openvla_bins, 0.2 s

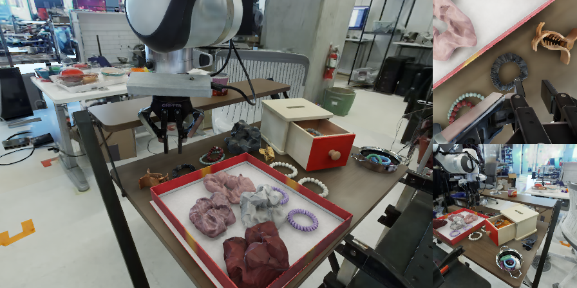R -96 7 556, -4 89 46, -100 -1 -8, 27. Camera 336, 4 -89 -46

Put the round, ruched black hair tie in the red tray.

128 128 128 128 128 128 76
